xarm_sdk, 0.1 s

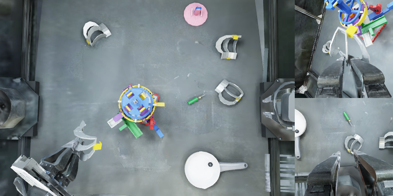R 3 -276 240, 2 42 -91, 100 0 2, 22. L -86 165 256, 69 -43 -59, -72 -32 -61, 2. Camera -4 6 721, 6 0 -100, 0 -100 0
right.set_servo_cartesian([3.3, -276.3, 240.2, 178.6, -25.1, 90.6])
right.set_gripper_position(311)
left.set_servo_cartesian([-85.9, 164.8, 256.1, -133.7, -32.0, -95.2])
left.set_gripper_position(28)

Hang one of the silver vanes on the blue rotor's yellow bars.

right.set_servo_cartesian([3.3, -276.2, 240.2, 178.7, -25.0, 90.5])
right.set_gripper_position(314)
left.set_servo_cartesian([-67.8, 145.4, 276.3, -137.6, -41.2, -78.4])
left.set_gripper_position(0)
